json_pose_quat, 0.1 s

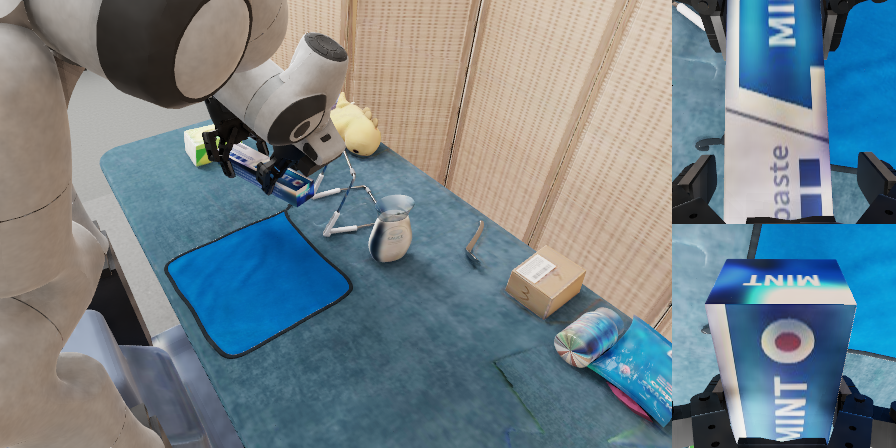R 416 94 155, -14 38 -92, -94 -34 0, 51. L 381 172 158, 11 -32 -94, -94 -34 1, 85. Camera 140 -627 698, 37 66 -65, 87 -49 0
{"right": {"position": [0.416, 0.094, 0.155], "rotation": [0.117, -0.800, 0.563, 0.169], "gripper": 0.051}, "left": {"position": [0.381, 0.172, 0.158], "rotation": [0.100, 0.808, -0.565, 0.137], "gripper": 0.085}}

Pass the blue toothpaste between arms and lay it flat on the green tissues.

{"right": {"gripper": 0.011}, "left": {"position": [0.388, 0.168, 0.156], "rotation": [0.099, 0.805, -0.567, 0.143]}}
